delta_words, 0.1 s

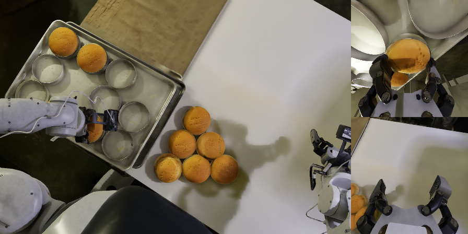R 477 977 91, 23 59 78, 96 2 -30, 119. L -301 1090 130, 0 100 0, -2 0 -100, 87. Camera 1155, 0 99 15, 100 0 0

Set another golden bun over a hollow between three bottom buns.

R open 1 L up 14 tipaway 0 close 3
